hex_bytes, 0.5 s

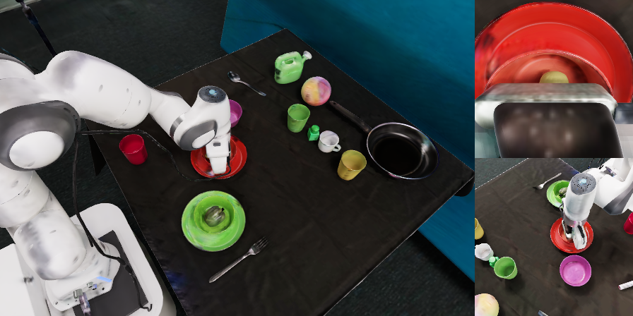R -62 829 545, 1 100 -1, 10 -1 -99, 29. Camera 860, 0 84 54, 100 0 0

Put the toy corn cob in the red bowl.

8028027FA800800800FFF
